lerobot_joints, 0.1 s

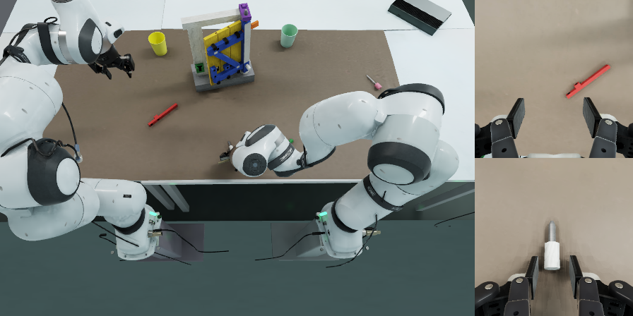R joints 36 -1 24 -149 -78 158 115, 249 17 15, 52 20 -83, 34 -94 -1, 35. L joints -8 -25 5 -134 2 117 -5, 451 425 234, 11 1 -99, 8 -100 0, 69. Camera -226 3 1034, 40 0 -92, -1 -100 0
{"right_j1.pos": 36.3, "right_j2.pos": -1.0, "right_j3.pos": 24.2, "right_j4.pos": -149.3, "right_j5.pos": -78.3, "right_j6.pos": 158.1, "right_j7.pos": 114.8, "right_grip.pos": 40, "left_j1.pos": -7.6, "left_j2.pos": -25.0, "left_j3.pos": 4.6, "left_j4.pos": -134.4, "left_j5.pos": 2.3, "left_j6.pos": 116.6, "left_j7.pos": -4.7, "left_grip.pos": 78}

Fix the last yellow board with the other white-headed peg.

{"right_j1.pos": 35.1, "right_j2.pos": -0.2, "right_j3.pos": 25.3, "right_j4.pos": -148.2, "right_j5.pos": -80.1, "right_j6.pos": 157.4, "right_j7.pos": 115.6, "right_grip.pos": 40, "left_j1.pos": -7.6, "left_j2.pos": -25.0, "left_j3.pos": 4.6, "left_j4.pos": -134.4, "left_j5.pos": 2.3, "left_j6.pos": 116.6, "left_j7.pos": -4.7, "left_grip.pos": 79}
